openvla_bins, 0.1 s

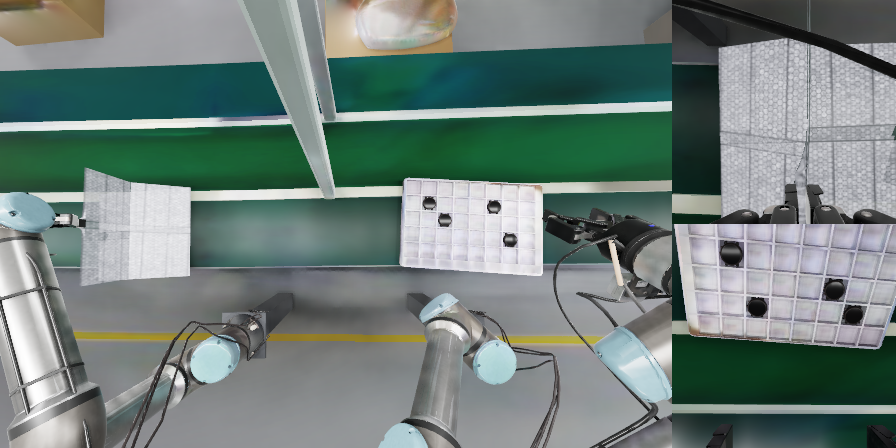R 470 -22 540, 3 -40 91, -100 2 4, 88. L -705 -2 729, 5 9 99, -100 4 5, 9. Camera 985, -5 -9 -99

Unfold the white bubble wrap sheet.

128 128 128 128 128 128 255 143 127 118 128 128 128 0
